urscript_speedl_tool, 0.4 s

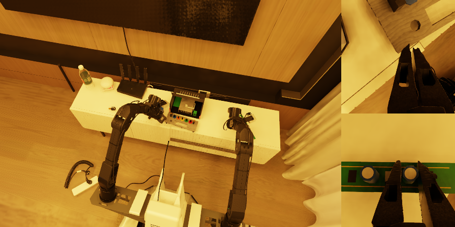R 492 1240 626, 74 64 22, 30 -2 -95, 15. L -28 1249 694, 54 83 17, 61 -24 -76, 0. Camera 1320, 1 86 51, 100 -1 0

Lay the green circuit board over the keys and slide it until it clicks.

speedl(in_tool([-0.055, -0.060, -0.112, 0.22, -0.06, -0.21]), a=5) # right
rq_move(255) # right
speedl(in_tool([0.000, 0.000, 0.000, 0.00, 0.00, 0.00]), a=5) # left
rq_move(255) # left
